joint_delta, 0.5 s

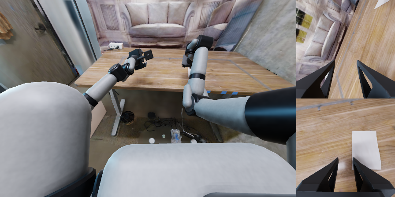R joints -34 -15 18 -97 -6 89 10, 675 -240 66, 62 -17 -76, -27 -96 0, 37. L joints -25 36 -24 -119 -19 21 -22, 661 63 127, 85 -50 -17, -38 -34 -86, 54. Torso joints 520. Base. Camera 62 55 368, 70 -3 -71, -2 -100 2

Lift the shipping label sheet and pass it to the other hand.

R516521500500507491490500 L500500500500500500500499 B500500500
